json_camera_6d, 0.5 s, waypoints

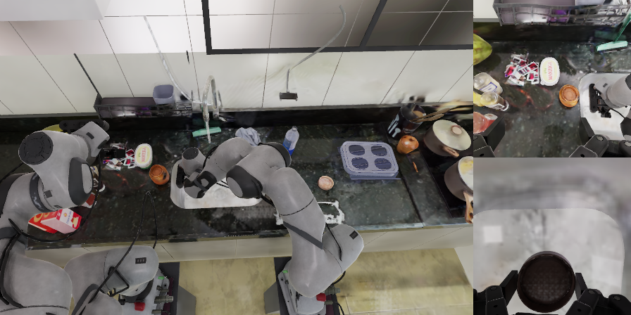R -195 169 1408, -1 53 85, -1 -85 53, 71. L -433 -6 890, -6 3 100, 100 -4 6, 88. Camera 1158, 1 -53 -85
{"right": {"position": [-0.195, 0.169, 1.408], "rotation": [-1.000, 0.007, -0.010, -0.011, -0.846, 0.532], "gripper": 0.071}, "left": {"position": [-0.433, -0.006, 0.890], "rotation": [-0.047, -0.998, 0.032, 0.997, -0.045, 0.058], "gripper": 0.088}}

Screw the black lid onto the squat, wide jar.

{"right": {"position": [-0.166, 0.150, 1.314], "rotation": [-0.996, -0.036, -0.087, -0.015, -0.846, 0.533], "gripper": 0.030}, "left": {"position": [-0.390, -0.002, 0.919], "rotation": [-0.089, -0.984, 0.155, 0.986, -0.109, -0.124], "gripper": 0.088}}
